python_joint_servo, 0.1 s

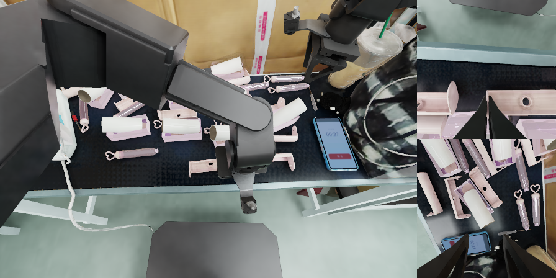R joints -96 45 107 -94 -82 30 65, 558 -195 193, 7 13 -99, 98 -17 5, 42. L joints 75 0 -112 100 35 -62 -62, 385 -36 36, 19 4 -98, -13 99 1, 1. Torso joints 77. Base. Camera 217 24 484, 48 1 -88, 2 -100 0
right.servo_j([-1.670, 0.791, 1.870, -1.644, -1.424, 0.531, 1.133])
right.gripper.move(0.042)
left.servo_j([1.311, -0.005, -1.949, 1.739, 0.619, -1.074, -1.079])
left.gripper.move(0.001)
torso.move(0.077)
base.move(0.000, 0.000, 0.000)

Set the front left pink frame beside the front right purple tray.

right.gripper.move(0.043)
left.servo_j([1.303, -0.007, -1.943, 1.728, 0.594, -1.087, -1.064])
left.gripper.move(0.000)
base.move(0.000, 0.000, 0.001)
